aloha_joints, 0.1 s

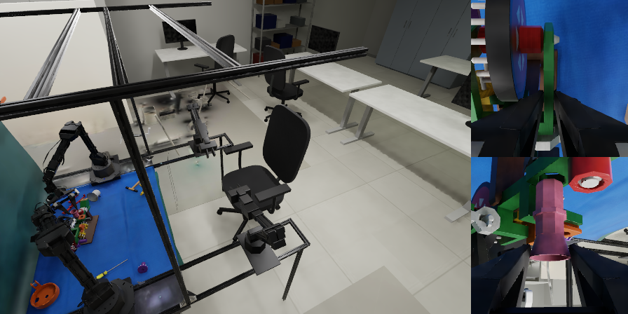R joints -32 6 20 51 50 89, 124 -35 175, -34 61 -72, -87 -49 0, 29. L joints 23 14 3 0 65 -145, 168 73 136, 0 -1 -100, 98 -20 0, 7. Camera -346 1033 1182, -32 -70 -63, -91 42 0
[0.407, 0.251, 0.061, -0.003, 1.134, -2.525, 0.10, -0.556, 0.111, 0.346, 0.883, 0.881, 1.560, 0.44]

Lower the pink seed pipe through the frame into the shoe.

[0.407, 0.251, 0.061, -0.003, 1.134, -2.525, 0.00, -0.548, 0.107, 0.345, 0.881, 0.881, 1.566, 0.00]
